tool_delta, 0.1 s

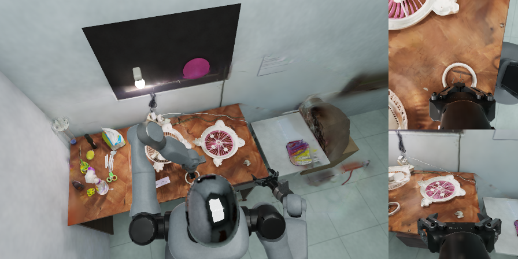R 362 1217 438, -27 58 77, 94 -1 34, 102. L -30 1382 458, 0 100 0, 34 0 -94, 2. Camera 1399, -1 86 51, 100 1 0

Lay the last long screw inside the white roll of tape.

L500498503501500500498
